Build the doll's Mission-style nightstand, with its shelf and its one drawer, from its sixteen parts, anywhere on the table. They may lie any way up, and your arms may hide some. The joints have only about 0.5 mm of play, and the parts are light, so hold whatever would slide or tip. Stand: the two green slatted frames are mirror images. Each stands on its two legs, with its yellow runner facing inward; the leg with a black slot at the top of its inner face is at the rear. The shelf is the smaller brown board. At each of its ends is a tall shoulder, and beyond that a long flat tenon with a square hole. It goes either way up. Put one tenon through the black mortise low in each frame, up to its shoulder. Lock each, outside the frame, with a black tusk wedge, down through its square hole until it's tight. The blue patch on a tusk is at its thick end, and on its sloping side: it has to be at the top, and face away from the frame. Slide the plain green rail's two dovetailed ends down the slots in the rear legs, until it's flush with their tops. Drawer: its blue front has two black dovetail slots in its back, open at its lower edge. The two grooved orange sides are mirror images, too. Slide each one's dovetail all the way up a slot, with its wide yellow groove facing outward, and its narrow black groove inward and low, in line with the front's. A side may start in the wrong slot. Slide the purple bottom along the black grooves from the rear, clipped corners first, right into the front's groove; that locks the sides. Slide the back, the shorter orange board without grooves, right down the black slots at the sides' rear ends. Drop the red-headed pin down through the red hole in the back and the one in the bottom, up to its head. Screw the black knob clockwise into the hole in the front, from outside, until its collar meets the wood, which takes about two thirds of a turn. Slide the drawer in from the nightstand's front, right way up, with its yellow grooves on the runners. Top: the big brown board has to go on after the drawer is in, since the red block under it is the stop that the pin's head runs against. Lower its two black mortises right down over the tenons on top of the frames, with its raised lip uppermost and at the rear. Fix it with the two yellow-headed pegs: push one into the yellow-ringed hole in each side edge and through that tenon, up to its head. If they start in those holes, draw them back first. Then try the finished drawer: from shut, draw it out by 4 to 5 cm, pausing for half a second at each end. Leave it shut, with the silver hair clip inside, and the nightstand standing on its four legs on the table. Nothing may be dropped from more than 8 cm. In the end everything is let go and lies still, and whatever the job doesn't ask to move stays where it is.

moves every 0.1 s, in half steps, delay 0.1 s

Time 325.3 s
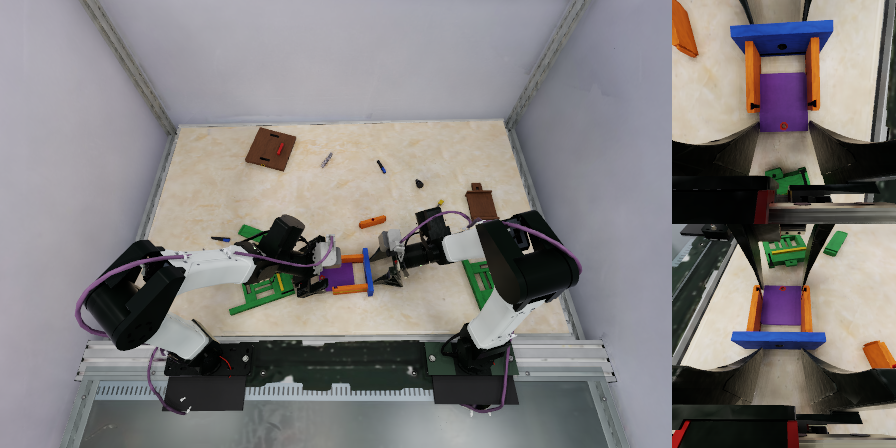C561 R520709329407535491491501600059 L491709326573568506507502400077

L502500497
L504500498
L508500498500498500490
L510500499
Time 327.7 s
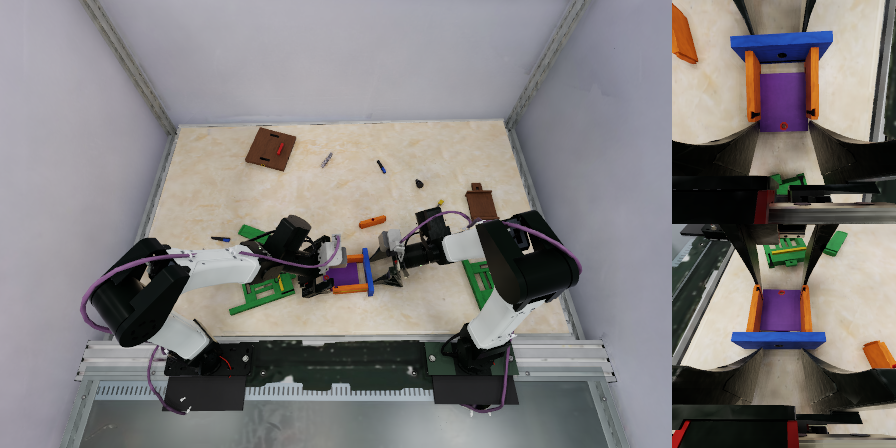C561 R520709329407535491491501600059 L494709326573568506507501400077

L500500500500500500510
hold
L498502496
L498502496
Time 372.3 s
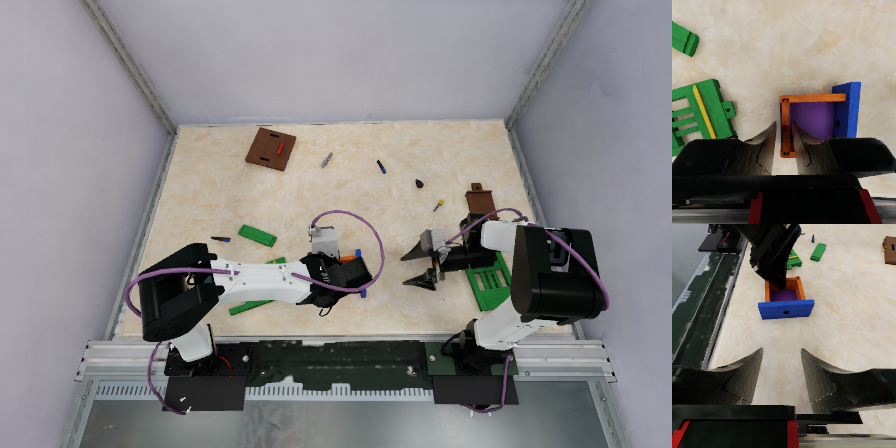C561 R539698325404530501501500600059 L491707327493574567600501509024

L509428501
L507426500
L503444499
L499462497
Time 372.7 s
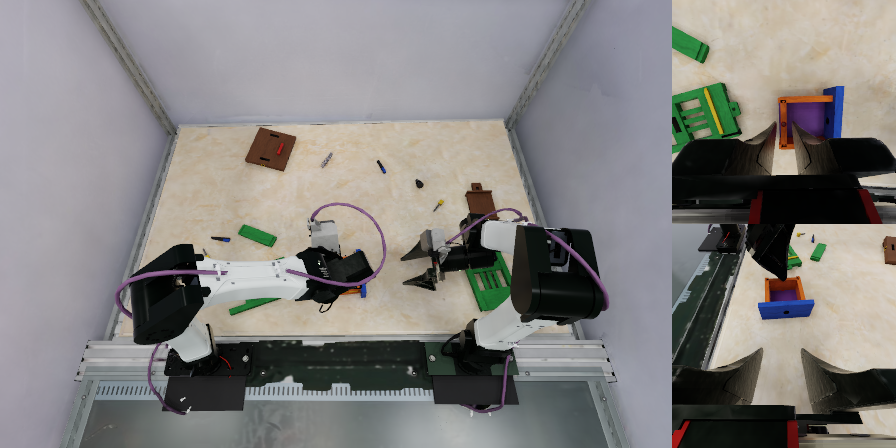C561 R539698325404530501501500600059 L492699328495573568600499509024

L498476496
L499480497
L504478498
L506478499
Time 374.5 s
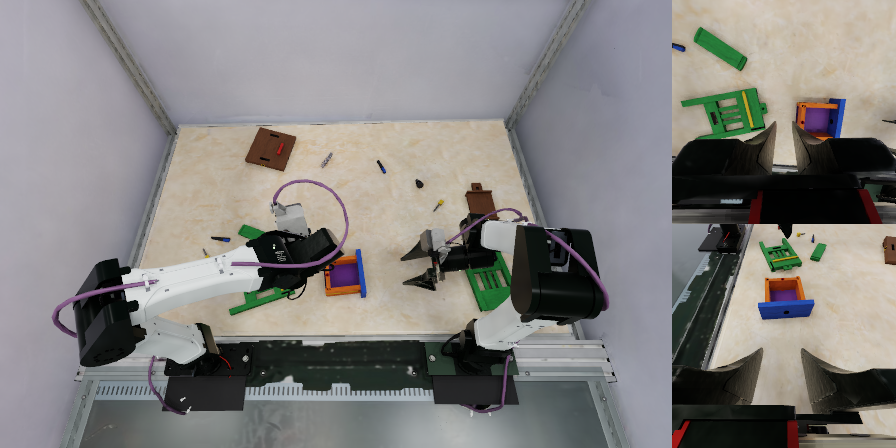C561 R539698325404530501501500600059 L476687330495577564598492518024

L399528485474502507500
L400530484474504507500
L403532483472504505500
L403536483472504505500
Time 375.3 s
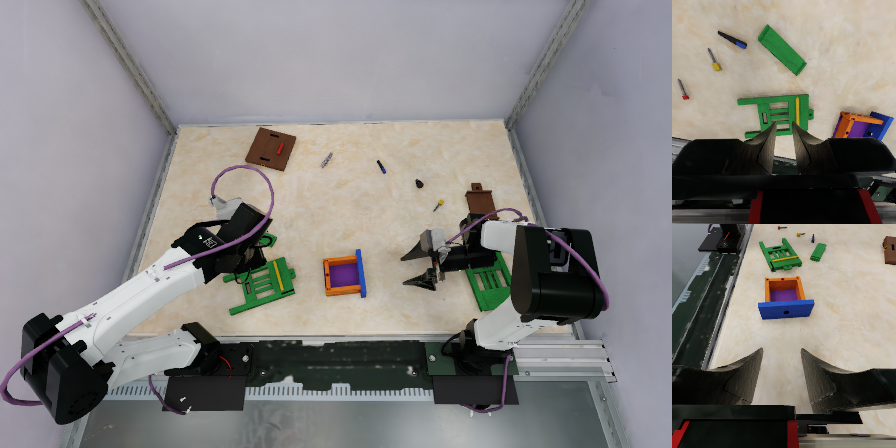C561 R539698325404530501501500600059 L447687331489585552595494530024

L415538479473510501500
L418540479472512498500
L419540481472512498500
L423540482472512495500
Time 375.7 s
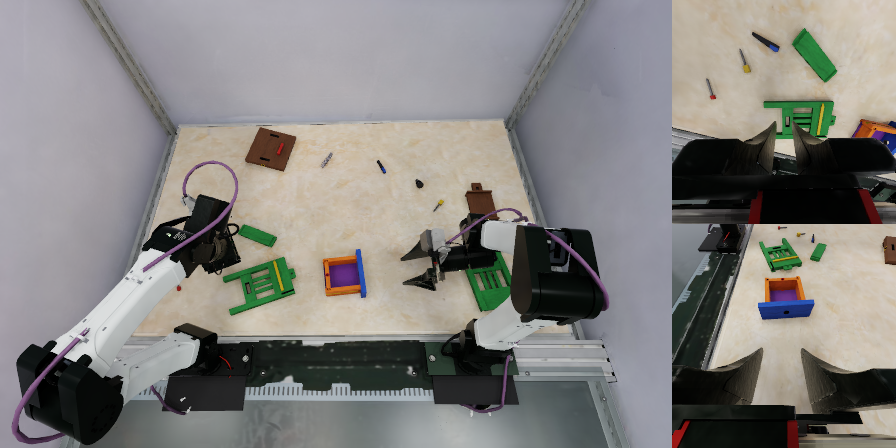C561 R539698325404530501501500600059 L431689330487589544593496535024

L425540483474514495500
L425544486474514492500
L427544490474514492500
L427542494477514492500
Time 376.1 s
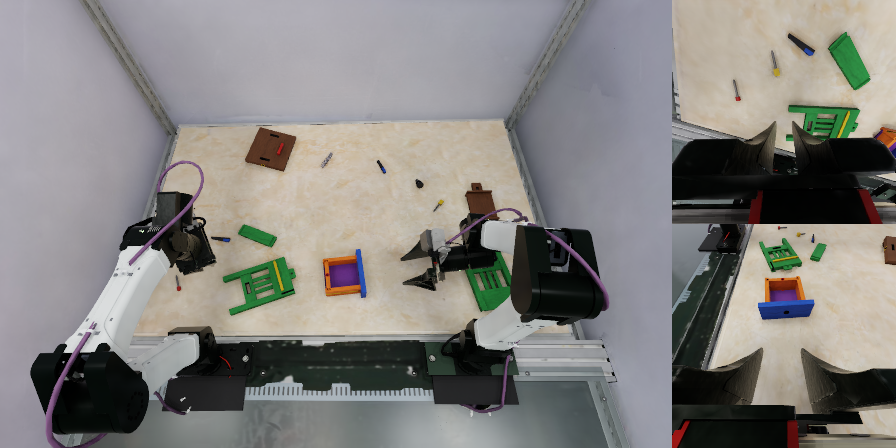C561 R539698325404530501501500600059 L416692329485593534592500540024

L430536501482514491500
L426528510488512489500
L429526520492512490500
L436526524496512492500
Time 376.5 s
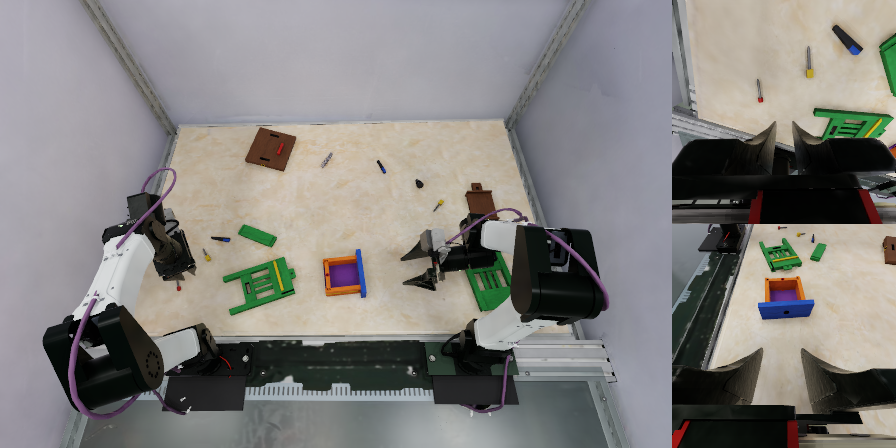C561 R539698325404530501501500600059 L404697325487597521590503543024

L448526523498512492500
L457524522500510493500
L466518523502510494500
L474520524504508493500
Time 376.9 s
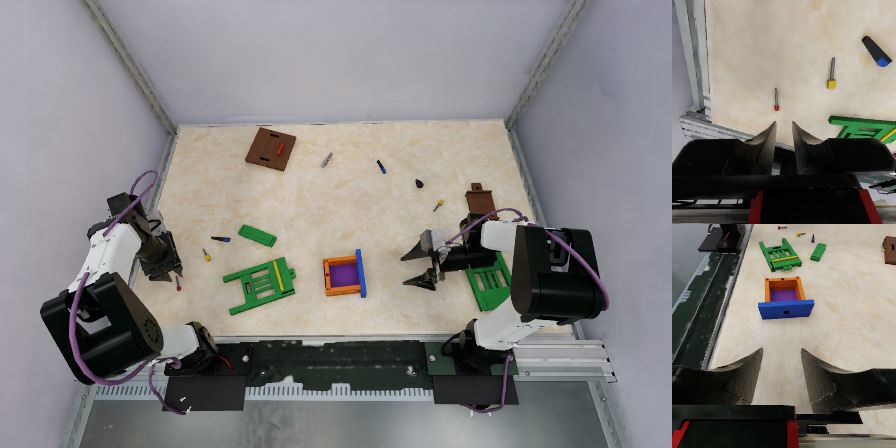C561 R539698325405530501501500600059 L395700326488598516590504542024

L481522521504508493500
L484524520506506494500
L485524519504506493500
L485524519504506493500
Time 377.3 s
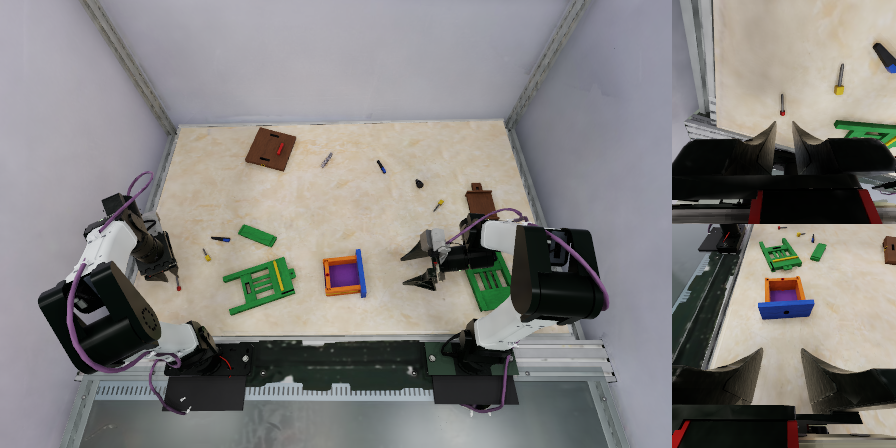C561 R539698325405530501501500600059 L392701326488598515591504542024

L486526517504506493500
L486524517504506493500
L491518518506506494500
L496516517507506493500
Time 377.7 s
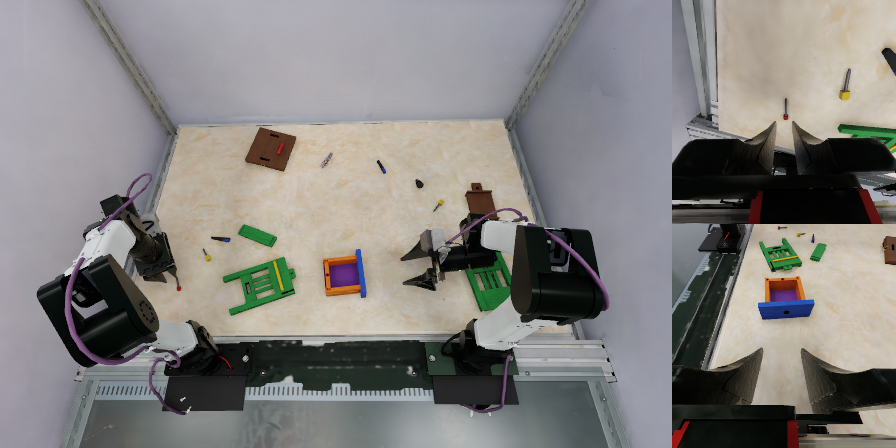C561 R539698325405530501501500600059 L390703326489598514591505542024

L499514516507506493500
L500512514507506493500
L500514514506504492500
L501514513506504492500
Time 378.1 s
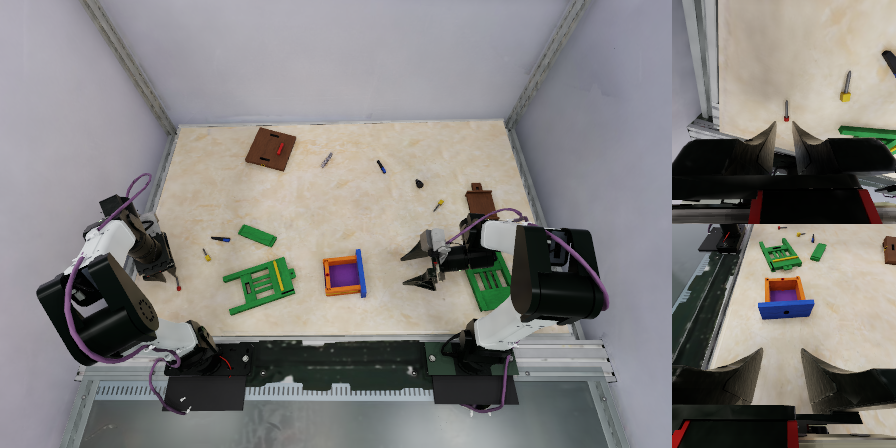C561 R539698325405530501501500600059 L390704327489598515591504541024

L501512510504504493500
L502508508503504495500
L501504506
hold
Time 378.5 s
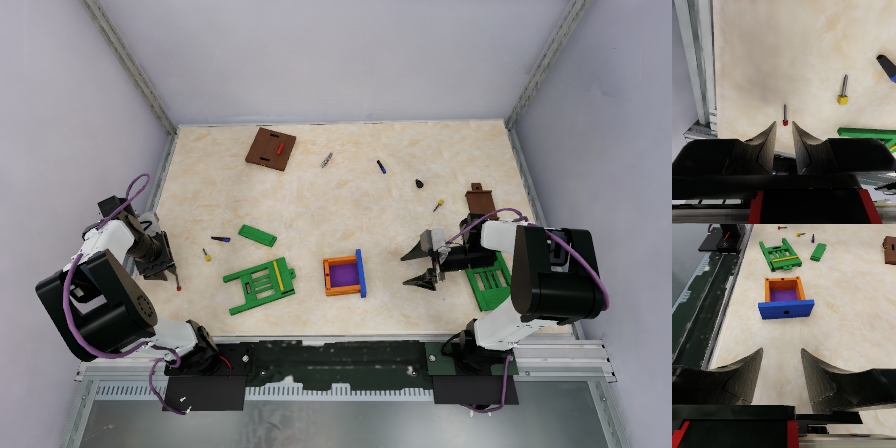C561 R539698325405530501501500600059 L390705328492598517592501540024

hold
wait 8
L501510498
L501520498
L501526498
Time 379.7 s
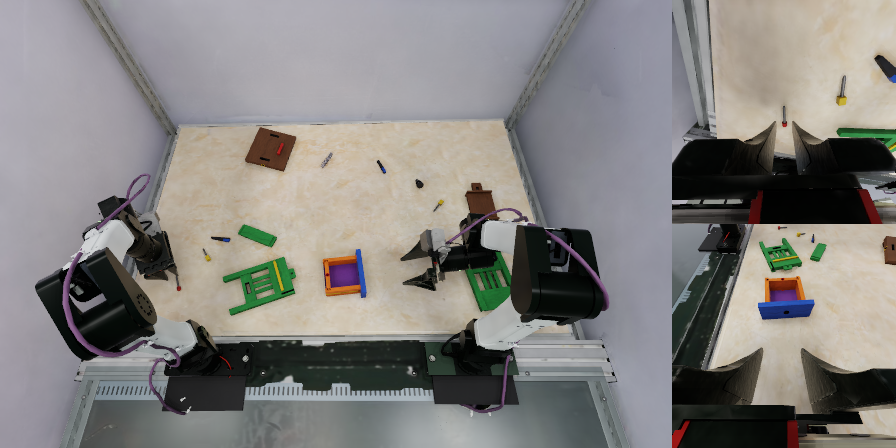C561 R539698325405530501501500600059 L390706329493598517592500539024

L502524497
L504526493
L504526493
L506528494
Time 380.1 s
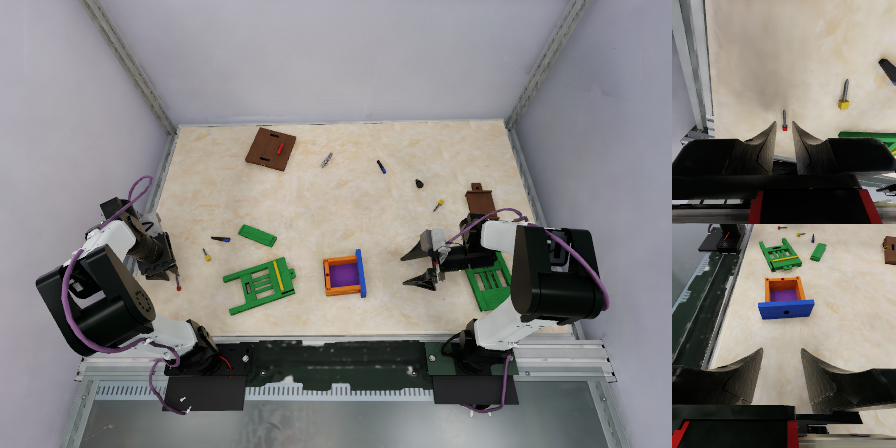C561 R539698325405530501501500600059 L390708329492598518592500539024

L506530494
L505526496
L505520496
L505516496
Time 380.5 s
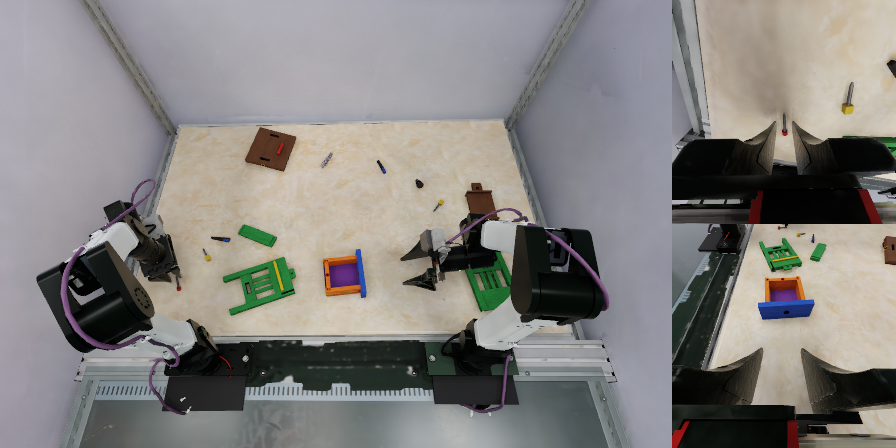C561 R539698325405530501501500600059 L390711329493598517592500539024

L506512494
L506512492
L507512490
L507510490
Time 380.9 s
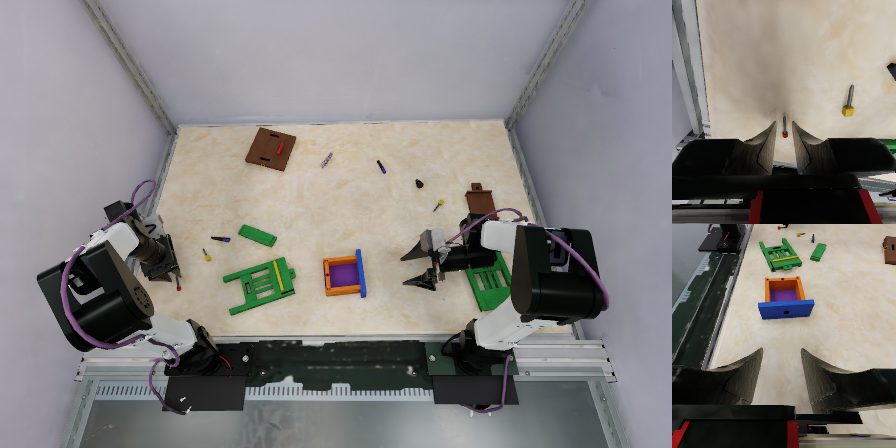C561 R539698325405530501501500600059 L389711330492598518592500539024

L507508493
L502504497
hold
hold
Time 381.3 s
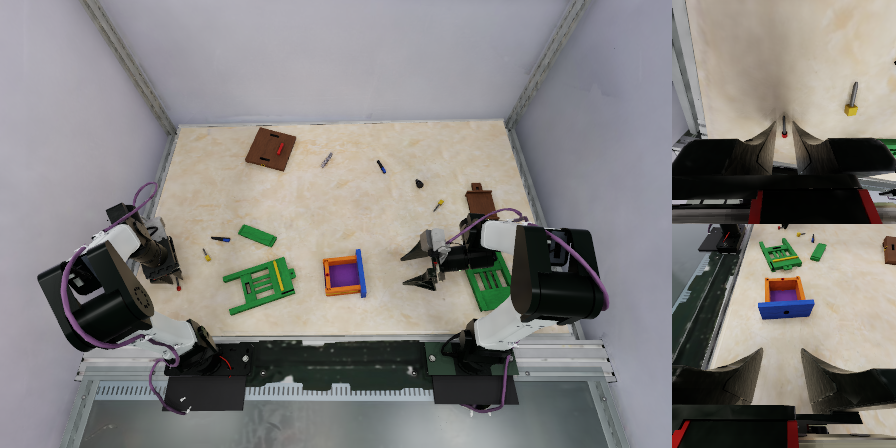C561 R539698325405530501501500600059 L390712328493598517592500539024

hold
L500500500499500502476
L501500498500500500476
L500500500500500500485
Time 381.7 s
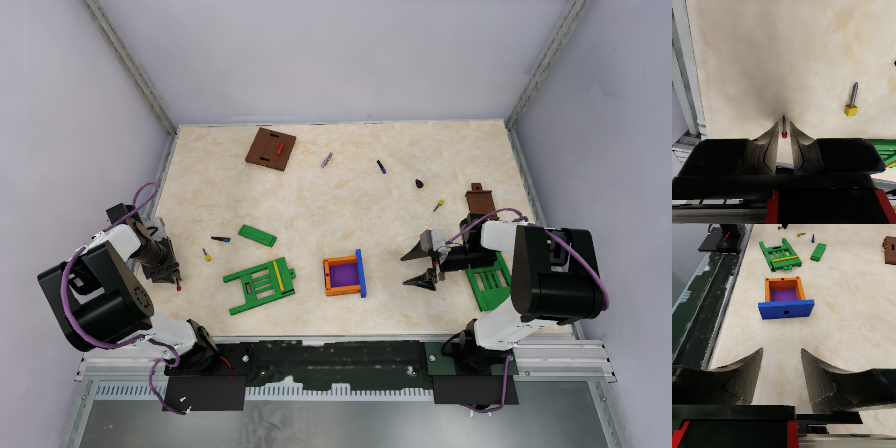C561 R539698325405530501501500600059 L390712328493598517592500540010

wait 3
L500482500
L502464501
L503448499
L500430500
L497436508
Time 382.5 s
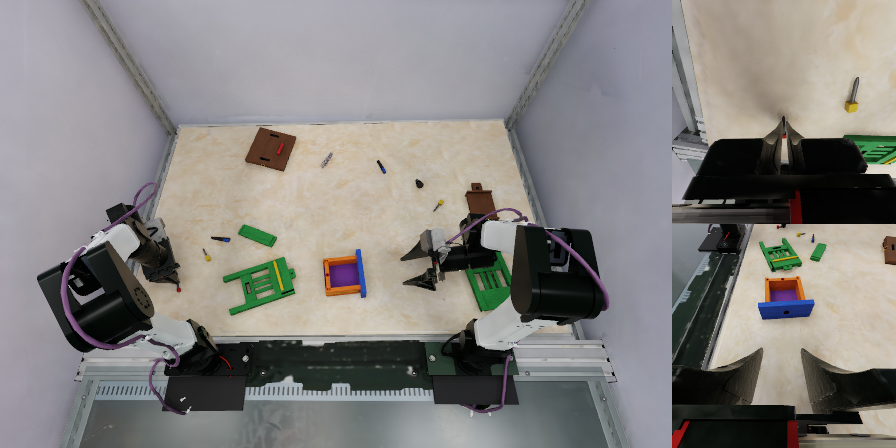C561 R539698325405530501501500600059 L391710327494599515592500540004

L496450509
L501468503
L502476501
L498476506
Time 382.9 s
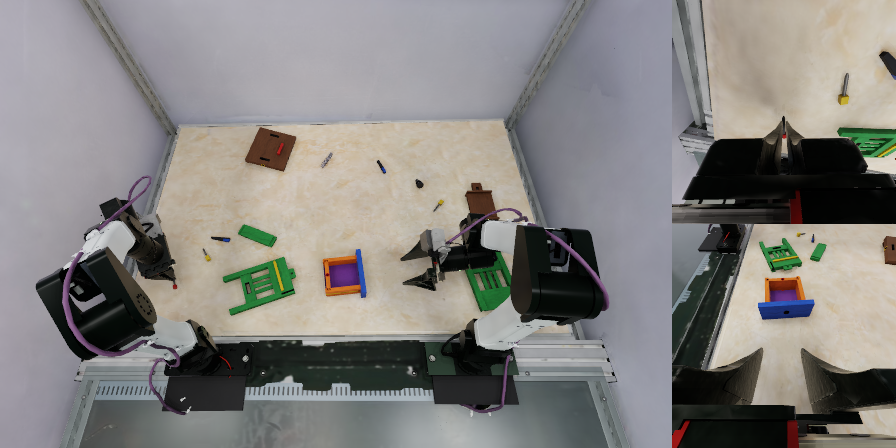C561 R539698325405530501501500600059 L391706327494599515592500540004

L497476508
L496478509
L496482507
L498492503
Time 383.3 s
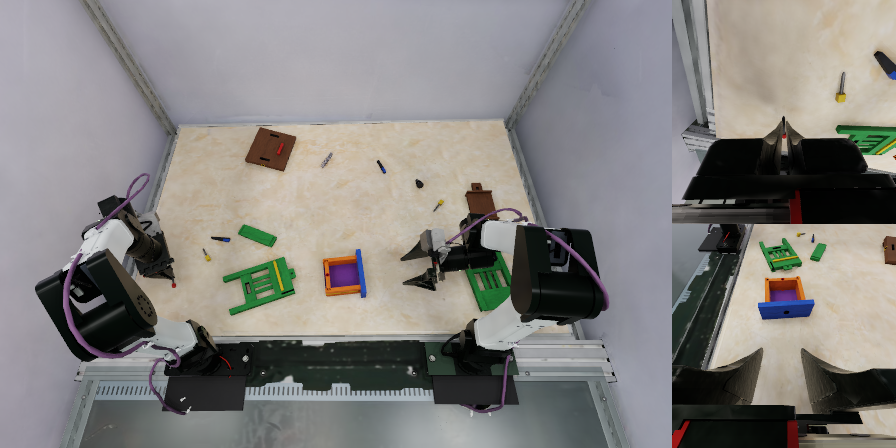C561 R539698325405530501501500600059 L390704328493598517592500540004

hold
hold
hold
R490478501509500497466 L515484503498500496497
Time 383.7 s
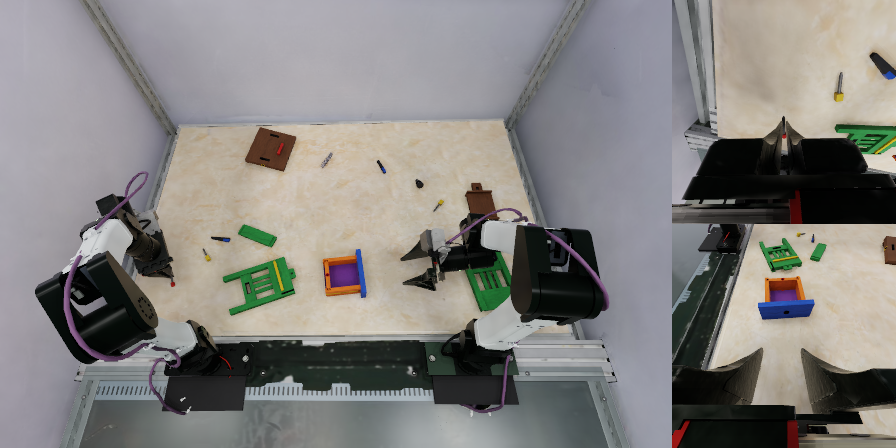C561 R539698325405530501501500600059 L390703328493598517592500540004

R479454498517498492466 L533466505497500493497
R469444499527498489475 L558456510496500488497
R466444504532500485500 L577454511496498485497
R469464506526504483500 L583464502493496481497
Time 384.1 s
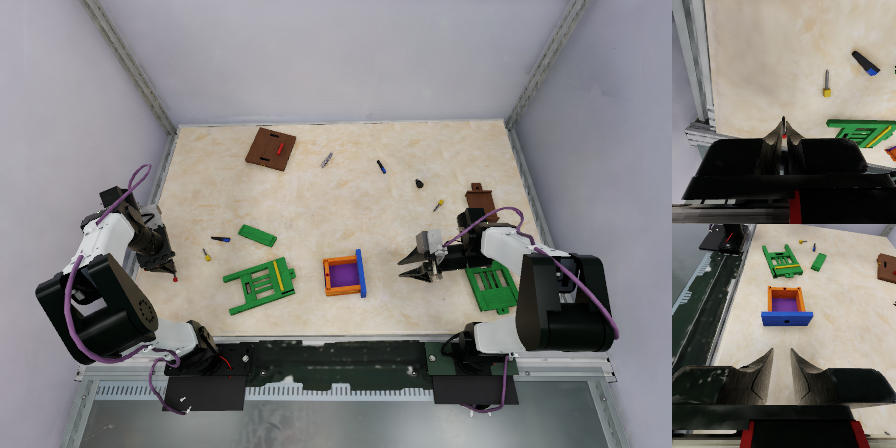C561 R534690323405532501497488599026 L396698331495598517593498538004

R469476513524506482500 L589472500490494479497
R468478519527508482500 L594476500491492477497
R468478522529510481500 L596476504492492476497
R467476524534510482500 L599476506493492474497
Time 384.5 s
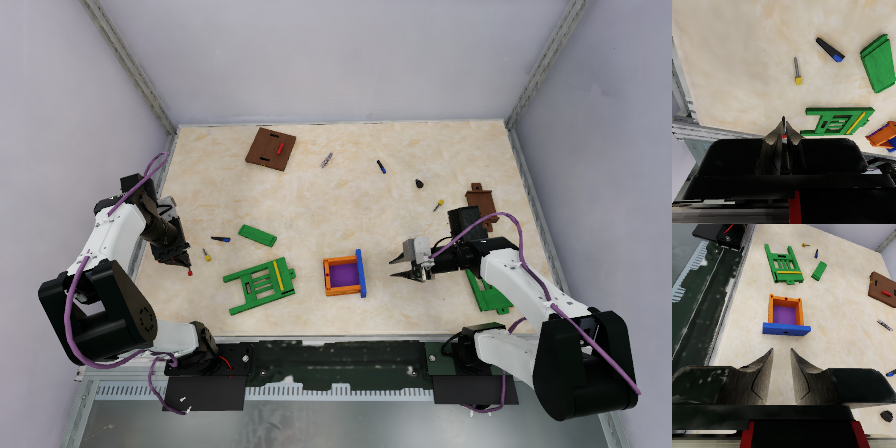C561 R528686321408539503492476597026 L409693332502599513592494537004

R468474529536512483500 L599478506492490473497
R469474532536512483500 L598480508492490473497
R468474534537514484500 L601482507492490473497
R467472535540514483500 L601486507489490473497
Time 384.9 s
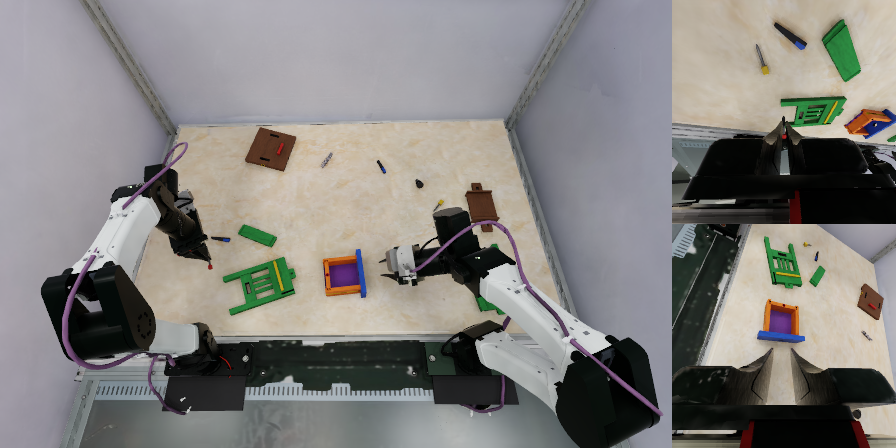C561 R523684321411545506488465593026 L420690334509599512591487539004

R466468537541514486500 L598488508487492472497
R466464540543514486500 L600490509487492472497
R463456545547516488500 L601490510487492472497
R460448548549514492500 L600490509487492472497
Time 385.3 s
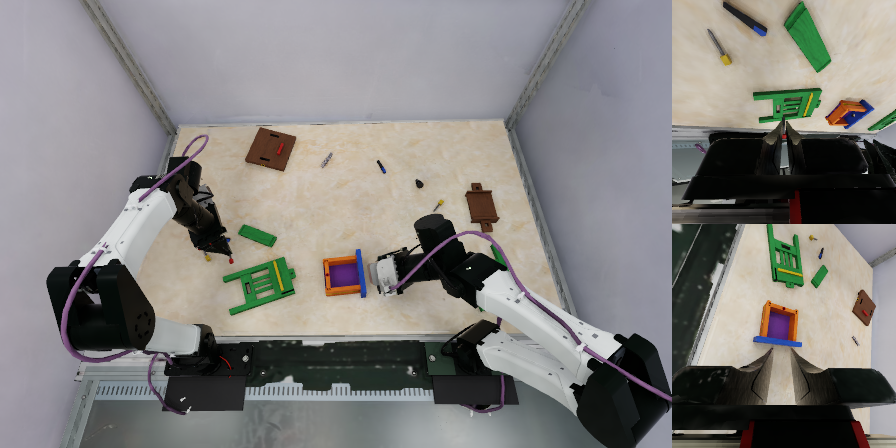C561 R517685319417555511481453586026 L436687337519598510589478540004

R455438552552514494500 L600488512487492472497
R453432555553516497500 L600490512487492472497
R452434554551514496500 L598490512486492474497
R450434553553514497500 L601490515487492472497
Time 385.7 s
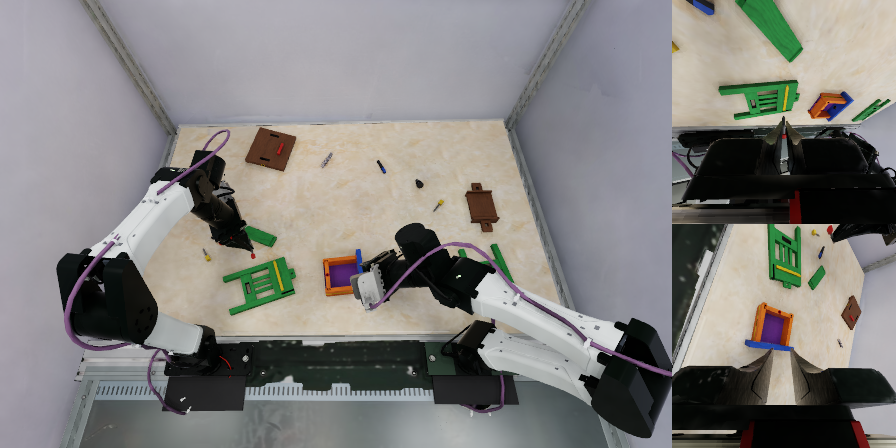C561 R511683319422559519475442578026 L450685338528596506586472542004

R447432554553512497500 L602488520489492473497
R446430553554512498500 L601488522490494472497
R440428554556510499500 L604488524492494473497
R439426555558510500500 L603490523492494473497
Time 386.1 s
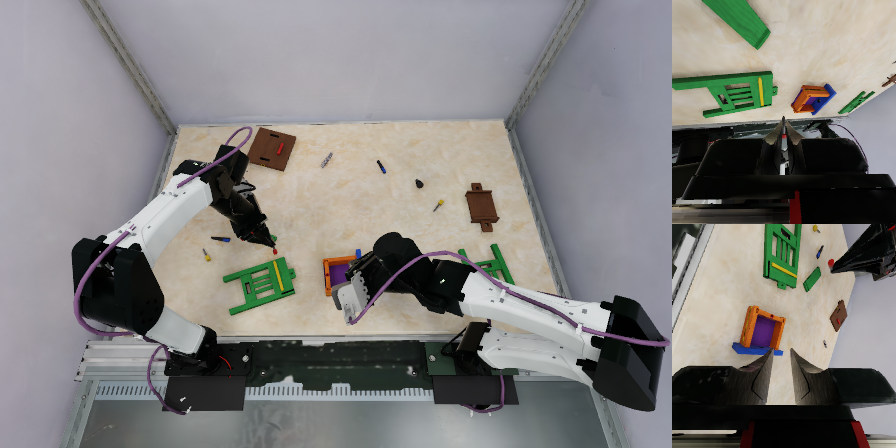C561 R505682320426562527469434568026 L462683339535593503583467544004

R441426552554510502500 L594492522493494474497
R438426553553510504500 L582492521492494476497
R439426551550510505500 L569492520493494478497
R441428549546510507500 L560494518495496479497
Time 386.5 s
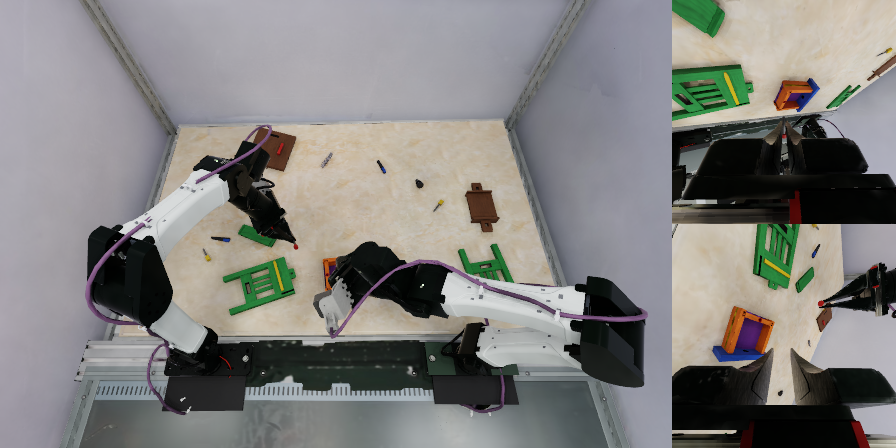C561 R498681322431563536461426555026 L473681341543590501580462547004

R454430544539510510500 L546496514497498483497
R459432543532510514500 L534500511497500486497
R463436540528508516500 L522500510498500489497
R460440538525508517500 L518502509498500492497
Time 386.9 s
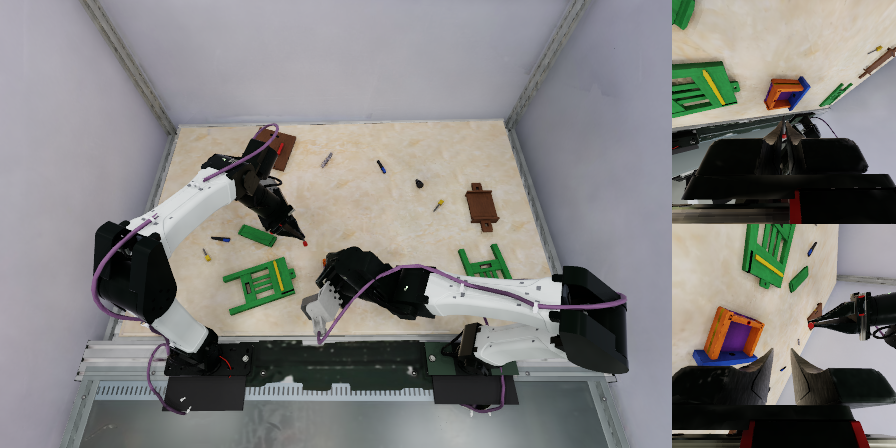C561 R494680325434562542457422546026 L478681342546589501577459549004

R459442535523506516500 L516502508498502492497
R459442533523506516500 L516504508498502492497
R459440533522506517500 L513504506498502492497
R460440531521506519500 L509502504
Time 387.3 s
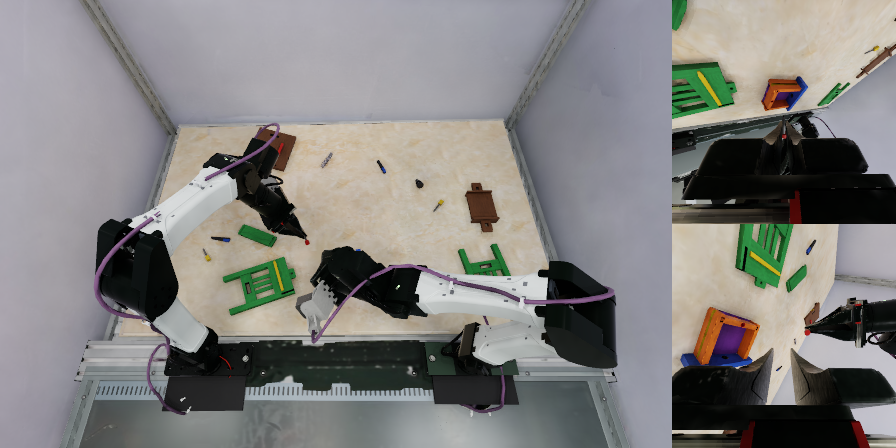C561 R491681326435561545455421543026 L479681343548588500576458549004

R467442528519506518500 L504498501
R471440526518506519500
R474440524515506520500
R474440524515506520500 L497502498
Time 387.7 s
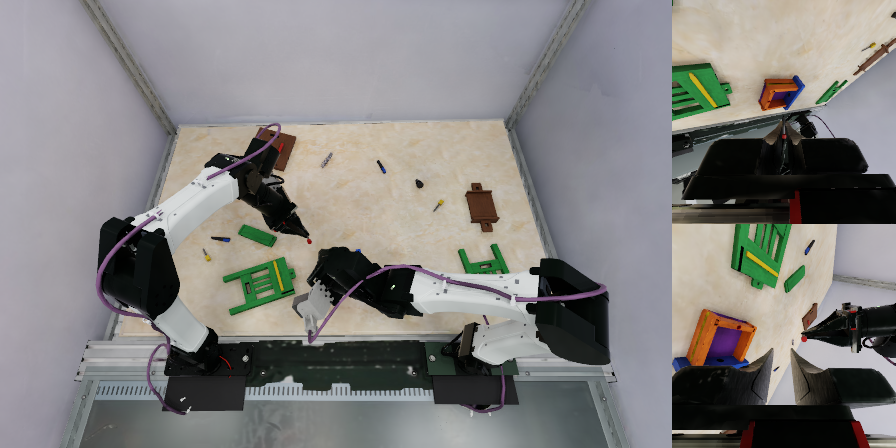C561 R490681327435561546455421541026 L481681344550586500575456549004

R477442523514506519500 L497502498
R477442523514506519500 L497502498
R479446520512506518500 L497504498
R484460516510506514500 L497502498
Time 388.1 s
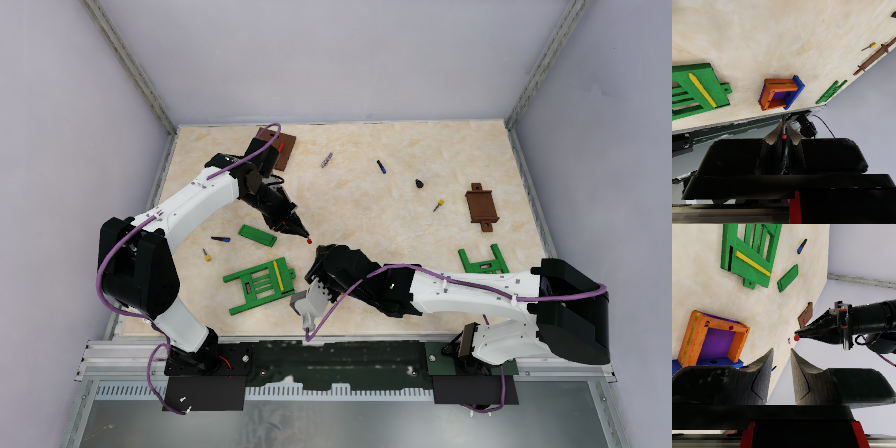C561 R488677329433557548458418539026 L481681344551586500575456549004

R492478509506504509500 L497502498
R496492502 L497502498
L497502498
R501504498 L498502499
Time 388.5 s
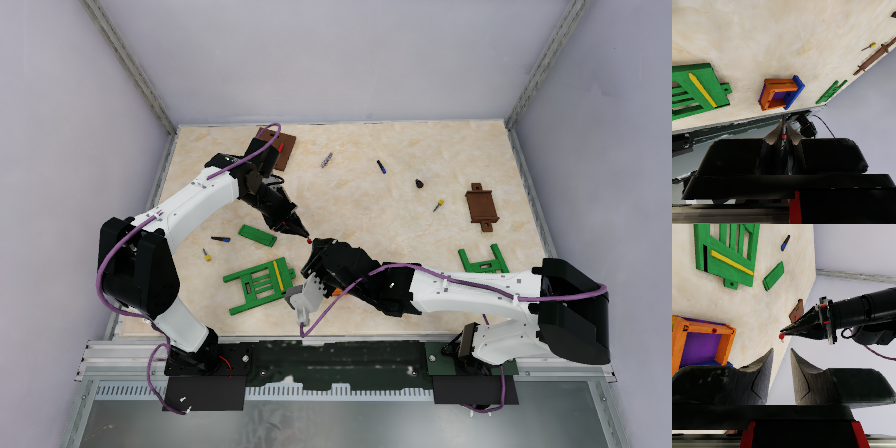C561 R487673330432551552464414536026 L481681344551586500575456549004

R501506498 L497502498
R501506498 L498502499
R501506498 L498502499
R501506498 L498502499
R501506498 L498502499
R501504498
R501504498 L498502499
R501504498
R496510507 L498502499
R488514514
R490512515
R485504519
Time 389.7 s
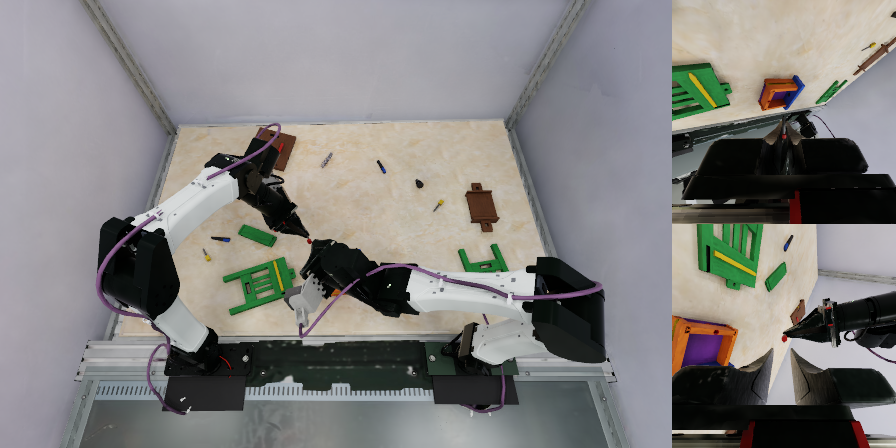C561 R486677330433554551461416537026 L481681344551586500575456549004

R481492518504500505500
R479488520504500508500
R483488518503500507500
R486488517503500507500
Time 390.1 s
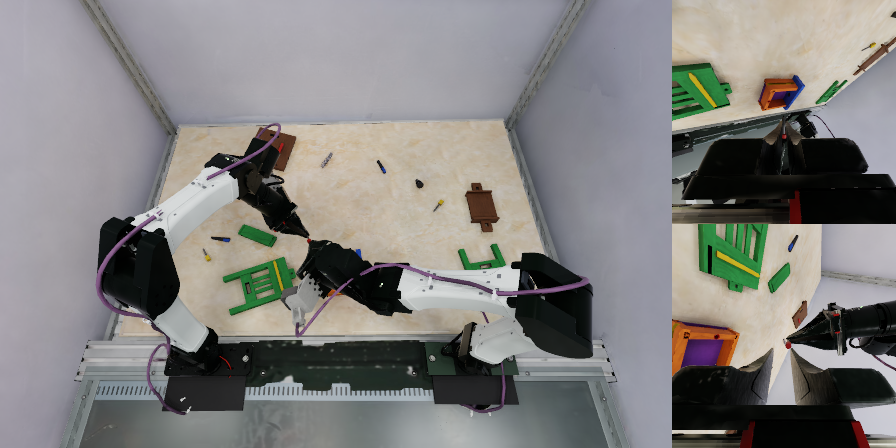C561 R484678332434554552460416536026 L481681344551586500575456549004

R483488518503500507500
R481490518503500507500
R481492518503500507500
R484488516503500507500 L502498497
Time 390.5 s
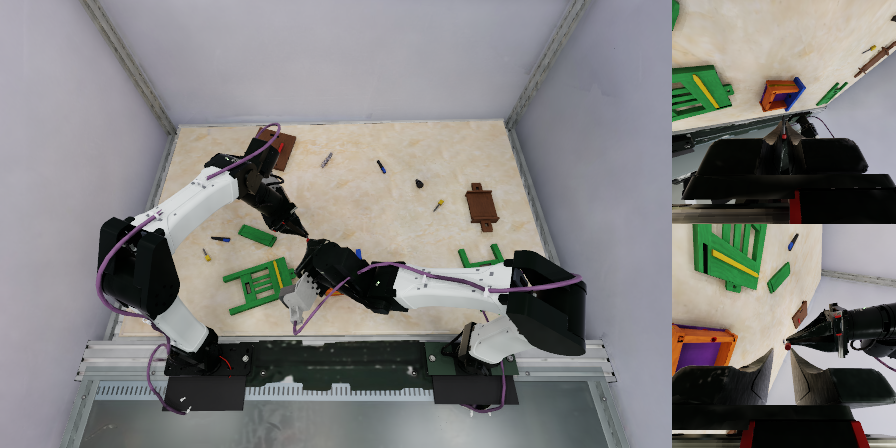C561 R483679333434554552460416536026 L480681344549587501576457549004

R487486513503500507500 L506496494
R491484511503500507500 L507496493
R491484511503500507500 L508496491
R491484511503500507500 L507496493
R491484511503500507500 L507496493
R491484511503500507500 L507496493
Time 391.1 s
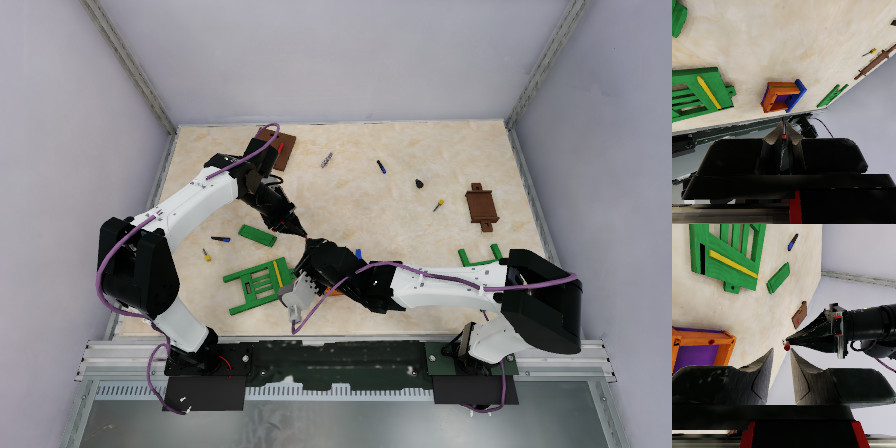C561 R482678334433552553461415535026 L480681344550587500575456549004

R496492507
L496504502
L495504504503498507497
R502502497 L494504506503498507497
